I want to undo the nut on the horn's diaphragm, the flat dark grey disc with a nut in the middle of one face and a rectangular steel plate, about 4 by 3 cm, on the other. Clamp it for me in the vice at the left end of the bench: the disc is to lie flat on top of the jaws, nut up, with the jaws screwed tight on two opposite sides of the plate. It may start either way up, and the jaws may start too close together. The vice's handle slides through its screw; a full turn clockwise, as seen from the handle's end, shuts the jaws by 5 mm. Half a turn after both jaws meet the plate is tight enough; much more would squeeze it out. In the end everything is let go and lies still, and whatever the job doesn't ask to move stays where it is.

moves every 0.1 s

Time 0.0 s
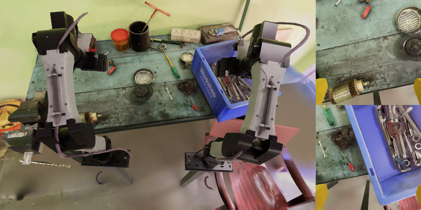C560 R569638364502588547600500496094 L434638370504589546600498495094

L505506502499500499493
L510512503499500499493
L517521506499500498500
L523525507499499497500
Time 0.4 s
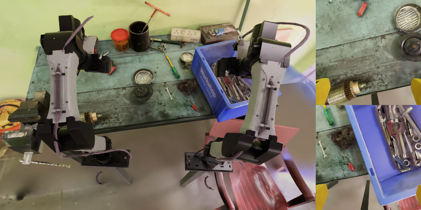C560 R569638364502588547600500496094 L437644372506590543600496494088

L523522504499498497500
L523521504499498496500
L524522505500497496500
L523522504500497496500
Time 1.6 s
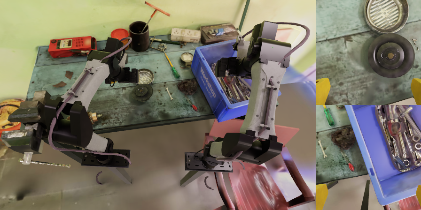C560 R569638364502588547600500496094 L463673380517592537599484495088

L525529507496498496500
L522528505496498497500
L519525505497498497500
L516521504498499498500
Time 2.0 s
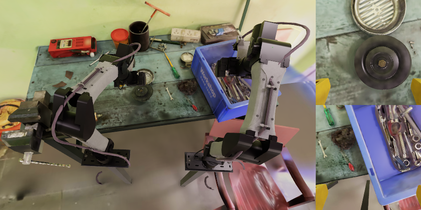C560 R569639364502588547600500496094 L469682382519592534598481497088

L514517503
L511514502
L509510502499499499500
L507509502
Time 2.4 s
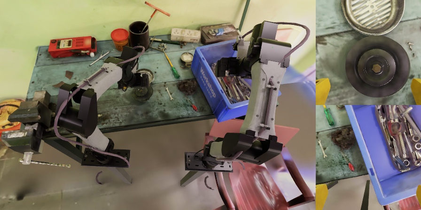C560 R569639364502588547600500496094 L473687383520592533598480498088

L506508502
L506508501
L506509501
L506509502
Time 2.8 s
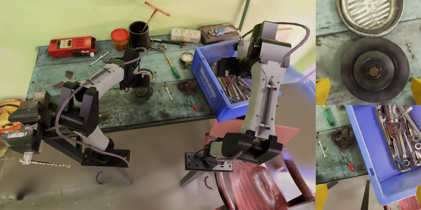C560 R569639364502588547600500496094 L475689384520592533598479498088

L505508501
L503505501
L501502501
L501501501
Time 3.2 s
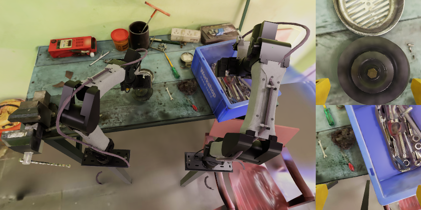C560 R569639364502588547600500496094 L475691384520592532598479499088

L501501501
L501501502
L501501502
L501501501
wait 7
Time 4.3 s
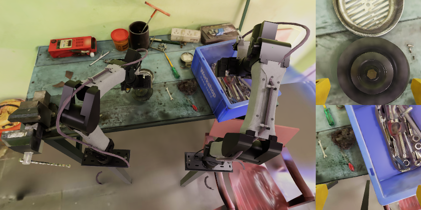C560 R569639364502588547600500496094 L475691384520592533598480498088

hold
L501503500
L501505500
L501507498
L501508498
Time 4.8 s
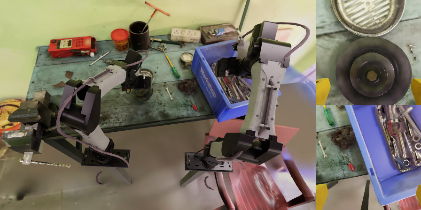C560 R569639364502588547600500496094 L476692384520592533598480498088

L502507498
L502507499
L502508498
L501507498
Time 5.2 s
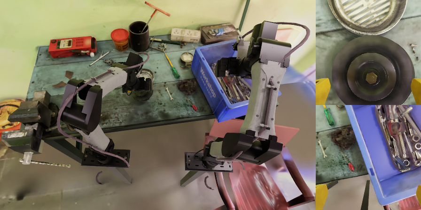C560 R569639364502588547600500496094 L476695383520592533598480498088

L501508498499500500500
L501507499
L501507499
L501507499
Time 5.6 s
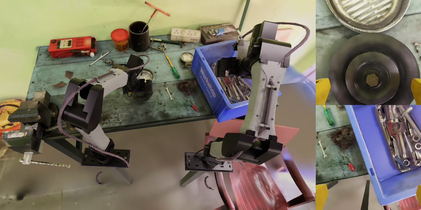C560 R569639364502588547600500496094 L477698383520592533598480498088

L502507499
L502507499
L501507498
L501507499
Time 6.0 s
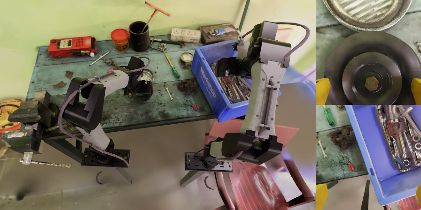C560 R569639364502588547600500496094 L477700383520592533598479498088

L501504499
L500502499
L500502499
hold
L500502499
L500502499
hold
hold
hold
L500502499
L500500500
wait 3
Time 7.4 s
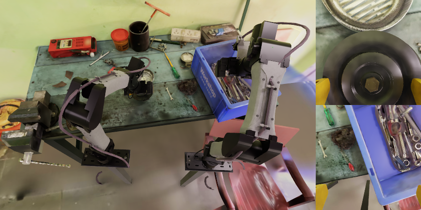C560 R569639364502588547600500496094 L478700383520592533598479498088

L500500500500500500460
L500500500500500500460
L500500500500500500460
L500500499500500500460
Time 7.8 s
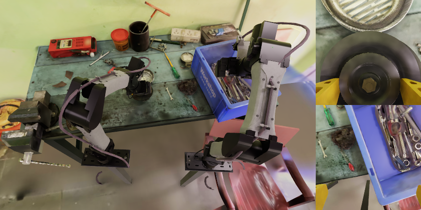C560 R569639364502588547600500496094 L478700383520592533598480498064

L500500499500500500460
L500500499500500500460
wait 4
L500493499
L500485499
L500467500
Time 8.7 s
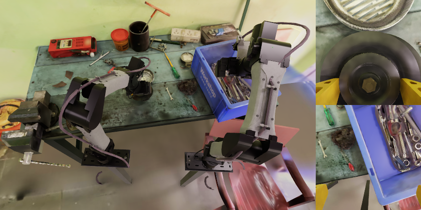C560 R569639364502588547600500496094 L477700383519593532598480498064

L502448503501500498490
L505438508503501492490
L509431515507500486490
L510438513505501480490
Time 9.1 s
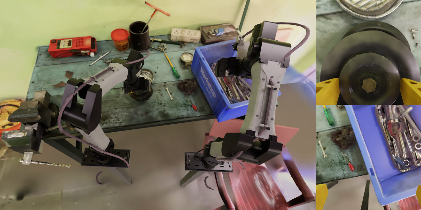C560 R569639364502588547600500496094 L477691379520595522598479501064

L508448510502501477490
L509455506499502474490
L511456504499503473490
L513455503499504472490
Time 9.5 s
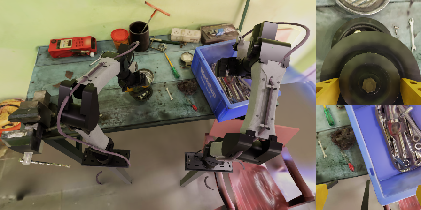C560 R569639364502588547600500496094 L476684378538591514592461507064

L513456503499504471490
L513457503499504471490
L513459503498504471490
L513460503497504471490
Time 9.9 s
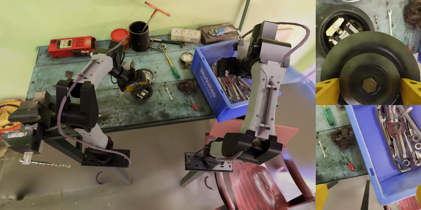C560 R569639364502588547600500496094 L477678375558581505580442513064

L512460504498504471490
L511458504499503470490
L510457504500503470490
L510457504500502470490
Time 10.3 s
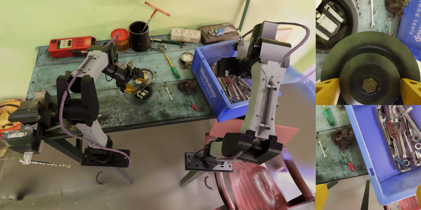C560 R569639364502588547600500496094 L479674373573568497567429521064

L509457505500502470490
L508458506501501470490
L507459508503500471490
L506462510506499475490
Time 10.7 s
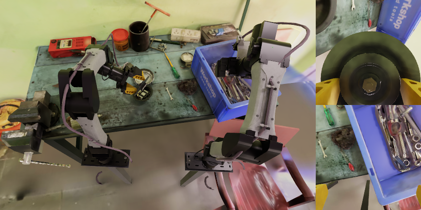C560 R569639364502588547600500496094 L480669371587549488550419531064

L504465512508499479490
L502470513510498485490
L501474514511498489490
L500477513510497491490
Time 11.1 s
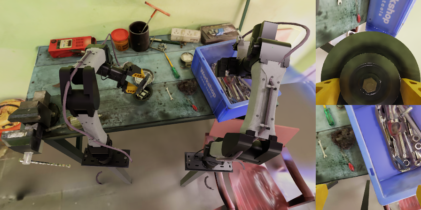C560 R569639364502588547600500496094 L481665371592538487540414531064

L500478512509497492490
L500479511508497493490
L500480511507497493490
L499480511507497493490
L499480511507497493490
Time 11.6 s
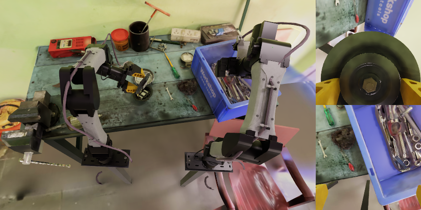C560 R569639364502588547600500496094 L481665371592537488539413531064

L495480511506495495490
L491480512505493497490
L481480512502488501490
L473480511500484504490
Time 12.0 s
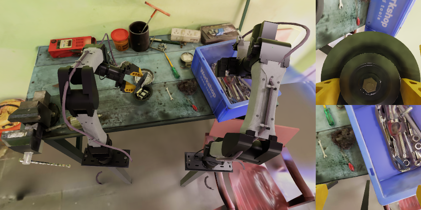C560 R569639364502588547600500496094 L479665372592538490539414534064

L466479508497481507490
L464480504495479509490
L463483502493479510490
L461485501492479511490
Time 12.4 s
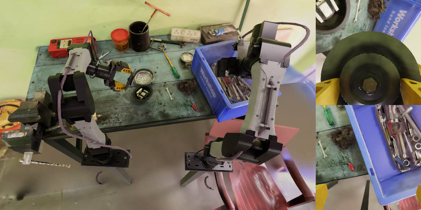C560 R569639364502588547600500496094 L466664374586550507540424550064

L460486500492479511490
L459486500493479512490
L459484499494479512490
L458482498494479513490
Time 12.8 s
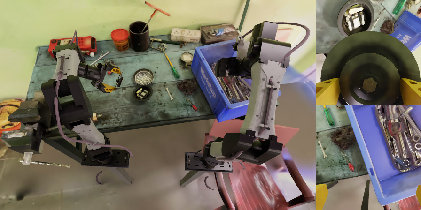C560 R569639364502588547600500496094 L453666373577562515537438569064

L456480499495479514490
L455479499496479514490
L454480497496479515490
L453481495496480515490
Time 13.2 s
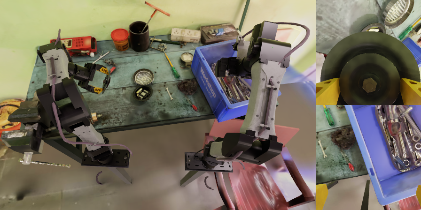C560 R569639364502588547600500496094 L441665372565573521530450581064

L453481493496480516490
L452481492496480516490
L452481490495480516490
L452481489495480517490
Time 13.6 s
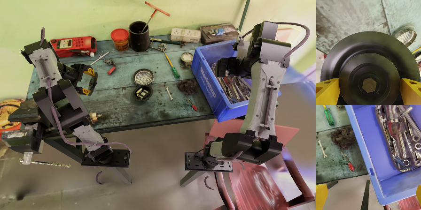C560 R569639364502588547600500496094 L424665369548585523517465592064

L466482493498485513490
L466483491498485513490
L462483489497484513490
L468483492499487512490
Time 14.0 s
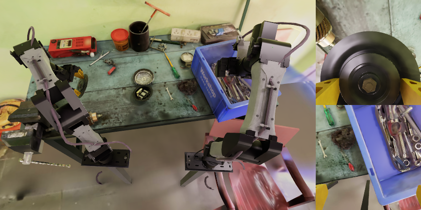C560 R569639364502588547600500496094 L414664365534591522507475596064

L465484490498486513490
L462485487496484514490
L467485489498486512490
L465486487497485513490
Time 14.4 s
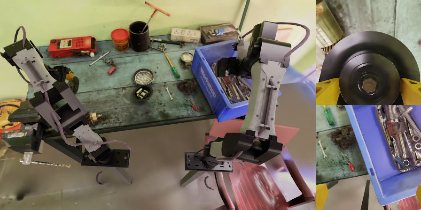C560 R569639364502588547600500496094 L405664361522596519496481598064

L461487484495484514490
L467486487497487512490
L464487485495486513490
L461487482494484513490
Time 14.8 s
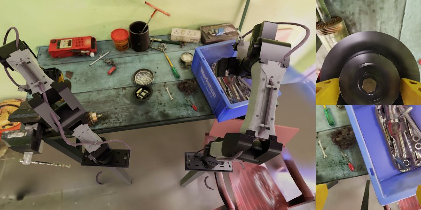C560 R569639364502588547600500496094 L396663357511598514485487598064

L467487485496486512490
L465487481495485513490
L462486478493484514490
L467486482495486512490
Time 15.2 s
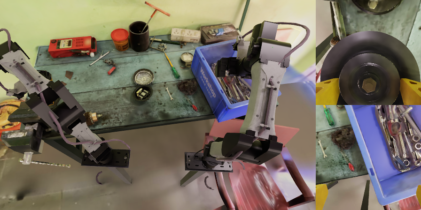C560 R569639364502588547600500496094 L388663352503600508473493596064

L465486479494485513490
L463486475493484514490
L468485479494486513490
L467486476493485514490
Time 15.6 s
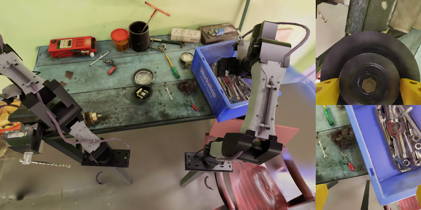C560 R569639364502588547600500496094 L380664345494600498460499592064

L464485473492484516490
L469485477494486514490
L466484474493485515490
L464484471493483517490
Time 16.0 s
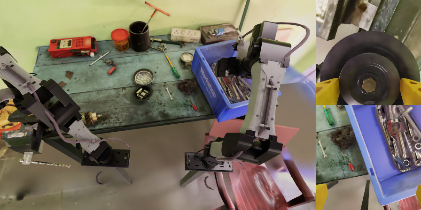C560 R569639364502588547600500496094 L372664338486598487447504585064

L469484476495486515490
L470484472493486515490
L471485472492486515490
L472485474493487514490
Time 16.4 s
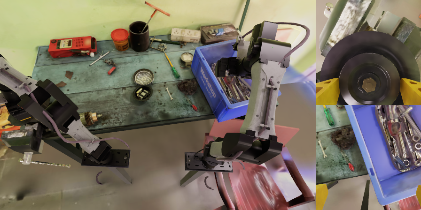C560 R569639364502588547600500496094 L365664331479595477436504577064

L476490476494488513490
L479493479495490512490
L484495482495492510490
L491500484496494506490
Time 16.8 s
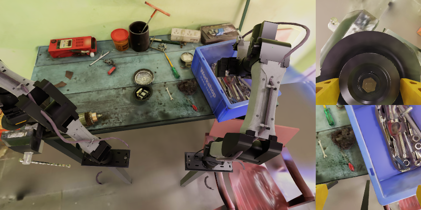C560 R569639364502588547600500496094 L360665327474592472430502572064

L493501488497496505490
L495501489498497504490
L495499490498497504490
L495498491499497505490
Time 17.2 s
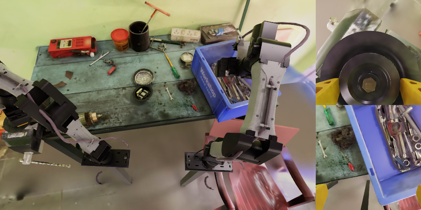C560 R569639364502588547600500496094 L360668327474592470429503571064

L495498491499497505490
L496498491499498505490
L496494491499498505490
L496490491499498505490
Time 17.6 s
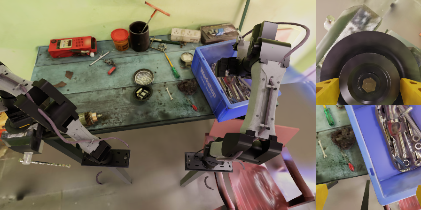C560 R569639364502588547600500496094 L359671327474592470429503570064

L496488491499498505490
L496488492499498505490
L496488492499498505490
L496488492499498505490
L496488492499498505490
L496488492500498505490
L497489493500498504490
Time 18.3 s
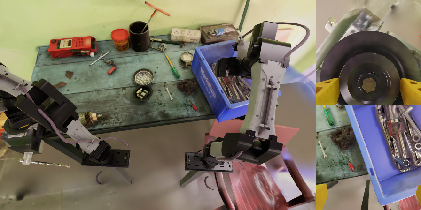C560 R569639364502588547600500496094 L359671326474591469428503570064

L498490495500499504490
L498490497501499504490
L499490497501500504490
L499490497501500503490
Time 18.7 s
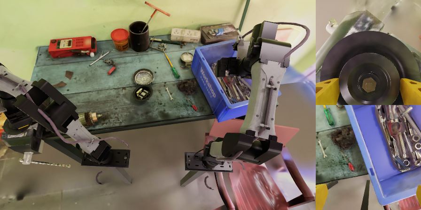C560 R569639364502588547600500496094 L358671325473591468428503569064

L499490497501500503490
L499490497501499503490
L499490497501499503490
L499490497501499503490
L499490497501500503490
L499490497501500503490
L499490498501500503490
L499490498501500503490
L499491498501500503490
L499491498501500503490
L499491498501500503490
L499491498
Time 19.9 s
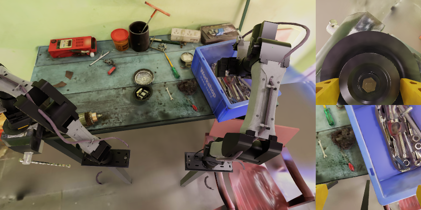C560 R569639364502588547600500496094 L358671325473591468428503569064

L499491498
L499492499
L499494499
L499495500
L499495500
L500497500
L500500500
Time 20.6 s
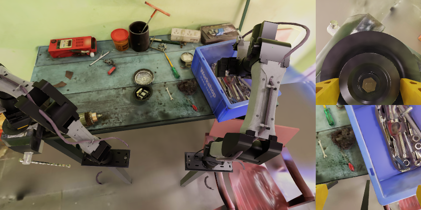C560 R569639364502588547600500496094 L358670325472591468428502569064

L501503500
L502505499501500500490
L502503499
L501503500
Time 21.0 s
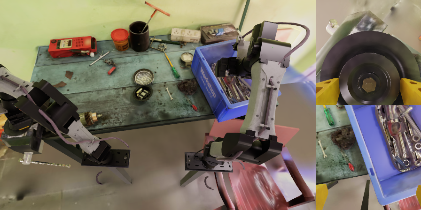C560 R569639364502588547600500496094 L359672324472591468428502569064

L501505501
L501504500
L501504500
L501505501
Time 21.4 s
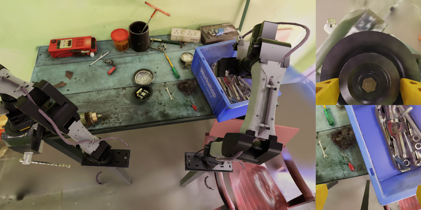C560 R569639364502588547600500496094 L359673324472591469427501569064

L501506501
L501508500
L502511500
L503511501
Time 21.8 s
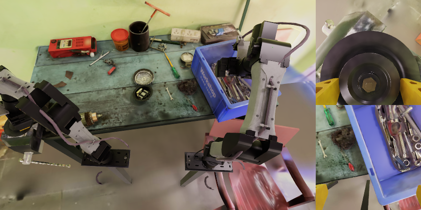C560 R569639364502588547600500496094 L358673324469590469427499569064

L500500500500500500490
hold
hold
hold
L500500500500500500517
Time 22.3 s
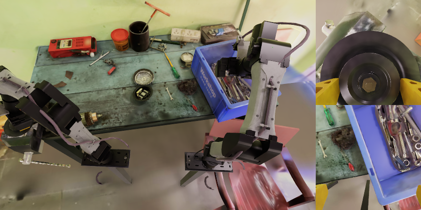C560 R569639364502588547600500496094 L358673324469590469427498569064

L500500500500500500517
L500500500500500500515
hold
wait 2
L500492500
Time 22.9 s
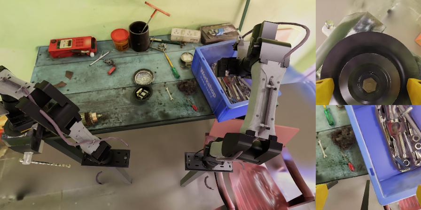C560 R569639364502588547600500496094 L358673324469590469427499569079

L500484500
L499477497507500501460
L497475495514499502460
L500482490521500501460
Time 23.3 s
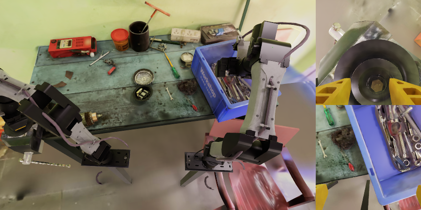C560 R569639364502588547600500496094 L359668320470592473425495566035

L503486491526502500460
L505493493528504499471
L509502495529506496495
L509506497530507496500
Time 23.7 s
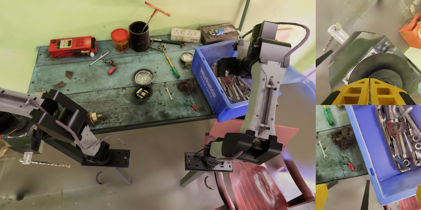C560 R569639364502588547600500496094 L359665313469595496422477559000

L509505499531507497500
L508502500531507498500
L507499501532508499500
L506498502532508500500
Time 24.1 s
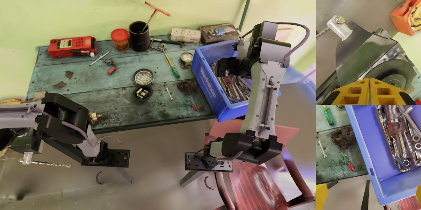C560 R569639364502588547600500496094 L361666306471593521420464549000

L507498502533508501500
L508503505533507502500
L507508506533507502500
L507514509533507502500
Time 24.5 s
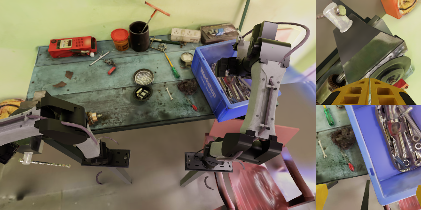C560 R569639364502588547600500496094 L364667302471584546420452537000

L506517510533506502500
L506519510533505502500
L505518509533504503500
L504516507533503504500
